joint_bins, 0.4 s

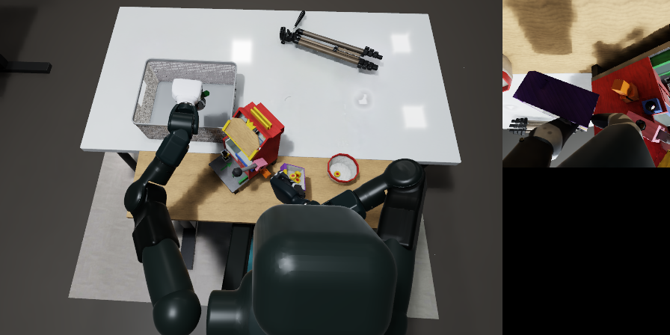R joints -84 -34 102 -43 -84 8 66, 391 -32 166, 67 2 -74, 0 100 3, 9, tips -32 67 212, -23 95 205, -28 67 143, -46 80 131, -69 90 130. L joints -63 35 -28 9 59 25 -50, 641 240 264, 54 -18 -82, 83 27 48, 17, tips 8 75 217, 2 113 213, 16 73 152, 34 84 140, 58 94 142. Camera 22 49 1137, 39 3 -92, 3 -100 -1

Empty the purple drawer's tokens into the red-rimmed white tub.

143 109 107 147 140 129 116 0 128 128 128 128 128 128 128 128 128 128 128 128 128 128 128 124 93 162 163 169 129 118 0 128 128 128 128 128 128 128 128 128 128 128 128 128 128 128
